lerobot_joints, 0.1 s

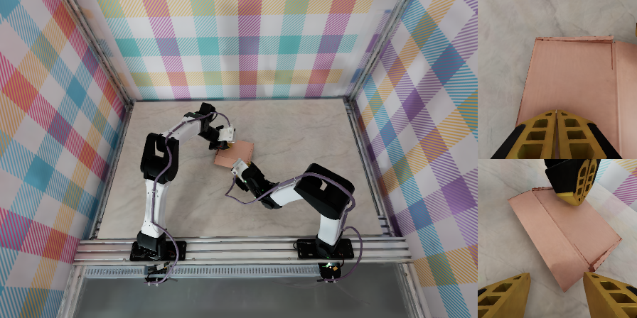R joints 52 105 37 34 23 -10, 313 -11 45, 77 36 -52, 58 -73 36, 52. L joints -19 131 102 -43 37 76, 438 45 54, 1 -65 -76, -98 14 -14, 0. Camera -162 0 963, 50 0 -86, -1 -100 -1
{"right_j1.pos": 52.2, "right_j2.pos": 105.0, "right_j3.pos": 36.8, "right_j4.pos": 34.1, "right_j5.pos": 23.1, "right_j6.pos": -9.9, "right_grip.pos": 56, "left_j1.pos": -19.3, "left_j2.pos": 131.3, "left_j3.pos": 101.9, "left_j4.pos": -43.1, "left_j5.pos": 37.4, "left_j6.pos": 75.7, "left_grip.pos": 0}

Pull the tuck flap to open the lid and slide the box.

{"right_j1.pos": 52.4, "right_j2.pos": 103.7, "right_j3.pos": 40.6, "right_j4.pos": 24.9, "right_j5.pos": 24.9, "right_j6.pos": -22.2, "right_grip.pos": 55, "left_j1.pos": -19.3, "left_j2.pos": 131.3, "left_j3.pos": 101.9, "left_j4.pos": -43.1, "left_j5.pos": 37.4, "left_j6.pos": 75.7, "left_grip.pos": 0}
